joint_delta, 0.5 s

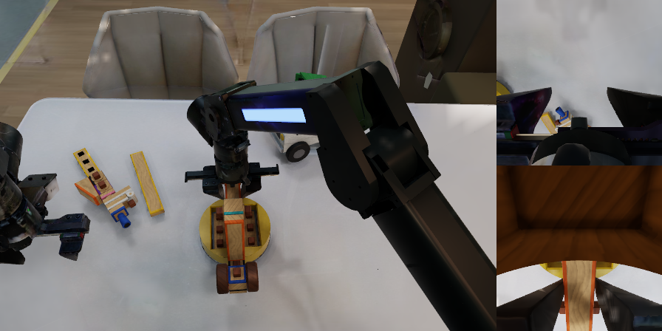R joints 31 152 119 -51 6 34, 435 9 96, 8 -1 -100, 5 100 0, 31. L joints 7 104 56 -40 0 12, 295 304 177, 1 0 -100, 3 100 0, 78. Camera 5 27 702, 64 -7 -76, -11 -99 0

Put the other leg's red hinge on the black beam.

R500481490489494501469 L500500500500500500501
